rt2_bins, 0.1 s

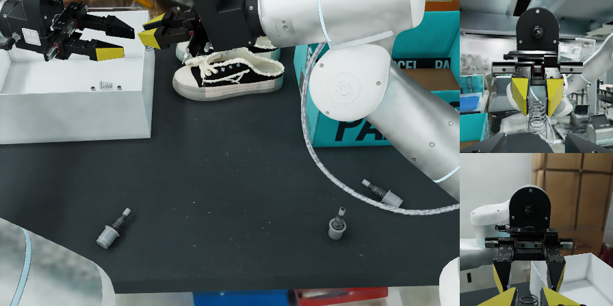R 678 158 369, 22 92 -34, 97 -23 0, 15. L 690 202 346, -22 -97 -7, -97 22 0, 43. Camera 57 43 813, 66 -1 -75, -1 -100 1

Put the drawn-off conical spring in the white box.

0 128 128 128 128 128 128 222 128 124 128 128 128 128 153
